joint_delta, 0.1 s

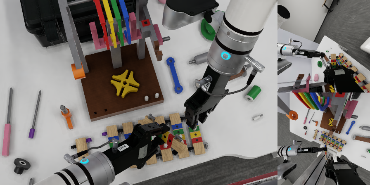R joints 49 109 -98 -62 62 104 11, 259 -83 171, -34 29 -90, 33 -86 -40, 22. L joints -3 -105 130 79 -105 -34 166, 256 -14 132, 29 -84 -46, -52 27 -81, 23. Camera 110 69 822, 32 -9 -94, -27 -96 0

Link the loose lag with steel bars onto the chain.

R508504501508504505505499 L499494492490491489518486
